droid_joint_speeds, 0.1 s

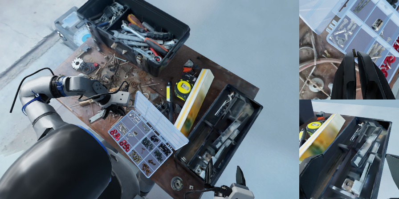R joints 5 -20 -56 -35 15 53 71, 228 -277 142, 89 36 -27, 36 -93 -4, 82. L joints -29 84 -21 -40 -76 64 -25, 176 107 62, 5 -58 -82, -86 -44 26, 5. Camera 116 -68 680, 26 19 -95, 60 -80 0

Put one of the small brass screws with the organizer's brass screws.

[0.00, 0.00, 0.00, 0.00, 0.00, 0.00, 0.00, 0.00, -0.34, -0.33, -0.21, -0.15, -0.26, 0.32, 0.27, 1.00]
